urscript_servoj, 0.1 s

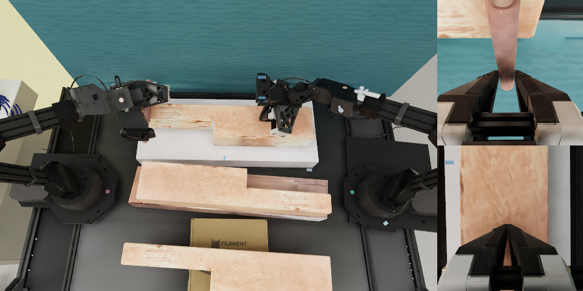R joints -29 -3 24 21 46 -46, 194 -87 154, 3 50 -87, 100 -2 3, 0. L joints 34 -16 38 38 53 105, 263 249 175, 57 2 -82, -2 100 1, 18. Camera -182 29 915, 35 1 -94, 2 -100 0
servoj([-0.5114, -0.0469, 0.4142, 0.3726, 0.7942, -0.8005]) # right
rq_move(255) # right
servoj([0.5981, -0.2857, 0.6695, 0.6554, 0.9240, 1.8341]) # left
rq_move(175) # left

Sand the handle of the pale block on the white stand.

servoj([-0.5049, -0.0169, 0.4213, 0.3644, 0.7949, -0.7969]) # right
servoj([0.6250, -0.3376, 0.7232, 0.7037, 0.8970, 1.8283]) # left
rq_move(255) # left
